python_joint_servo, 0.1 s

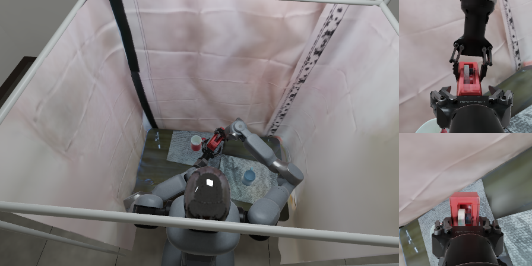R joints -6 57 -34 90 147 -14 71, 595 -69 169, 35 29 -89, -40 -81 -42, 64. L joints 55 -63 23 -105 -14 20 -28, 548 -49 174, 90 -40 -16, -43 -84 -33, 91. Camera -187 18 1431, 53 3 -85, 8 -100 2
right.servo_j([-0.106, 0.988, -0.586, 1.564, 2.567, -0.242, 1.246])
right.gripper.move(0.064)
left.servo_j([0.952, -1.100, 0.398, -1.829, -0.251, 0.344, -0.490])
left.gripper.move(0.091)

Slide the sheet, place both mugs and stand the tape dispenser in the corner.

right.gripper.move(0.023)
left.servo_j([0.936, -1.115, 0.398, -1.796, -0.254, 0.336, -0.480])
left.gripper.move(0.090)
